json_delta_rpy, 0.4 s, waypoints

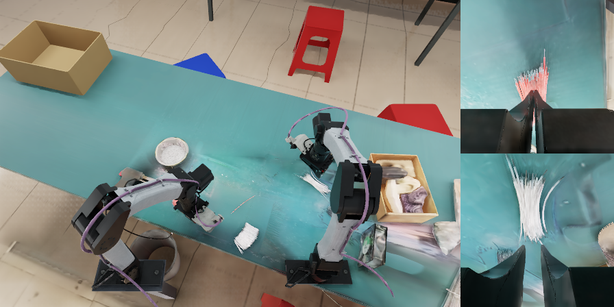R 334 -354 74, 3 0 -100, 71 -70 2, 16. L 206 131 31, -10 -9 -99, -78 62 2, 0. Camera -135 -22 978, 53 0 -85, 0 -100 0

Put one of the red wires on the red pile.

{"right": {"position": {"x": 0.1, "y": 0.0, "z": -0.1}, "rotation": {"roll": 0.0, "pitch": 0.0, "yaw": 0.1}, "grip": 0.20}, "left": {"position": {"x": -4.5, "y": -5.9, "z": 0.1}, "rotation": {"roll": 0.0, "pitch": -0.1, "yaw": 0.0}}}
